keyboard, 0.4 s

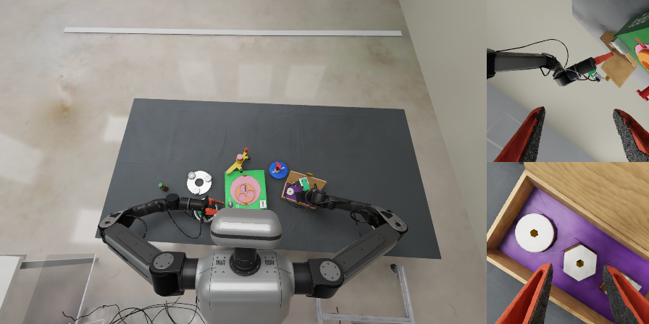R 302 1158 272, -7 93 35, 97 -1 24, 43. L -114 1069 189, 99 2 -11, 7 67 74, 59. Camera 1225, 0 93 37, 100 0 0

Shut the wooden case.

R> r4 x1
